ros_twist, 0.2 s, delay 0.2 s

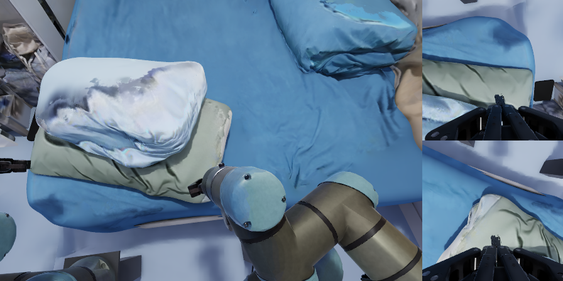R 227 -65 220, 35 11 -93, -30 95 0, 0. L 316 414 218, 36 -4 -93, 11 99 0, 0. Camera 84 -18 759, 43 -12 -89, -12 -99 7

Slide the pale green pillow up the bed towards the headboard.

right_twist: {linear: {x: -0.017, y: 0.036, z: -0.022}, angular: {x: -0.02, y: 0.03, z: 0.02}}
right_gripper: {position: 0.000}
left_twist: {linear: {x: -0.005, y: 0.004, z: -0.023}, angular: {x: 0.00, y: 0.02, z: -0.02}}
left_gripper: {position: 0.000}
